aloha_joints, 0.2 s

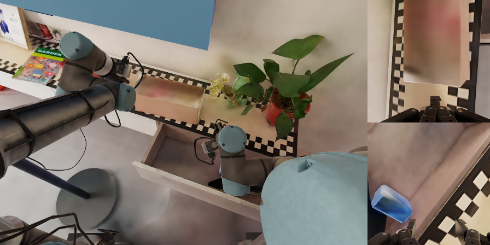R joints 94 -78 146 -182 -99 74, 426 -177 277, 42 -12 -90, 87 34 36, 62. L joints 73 -76 112 -153 -92 -91, 641 239 413, 42 -16 -89, -86 24 -45, 0. Camera 66 -3 1018, 52 -1 -85, 0 -100 1
[1.273, -1.324, 1.949, -2.666, -1.599, -1.591, 0.00, 1.648, -1.362, 2.548, -3.182, -1.721, 1.298, 0.71]

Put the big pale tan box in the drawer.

[1.273, -1.324, 1.949, -2.666, -1.599, -1.591, 0.00, 1.721, -1.400, 2.313, -2.928, -1.747, 1.669, 0.71]
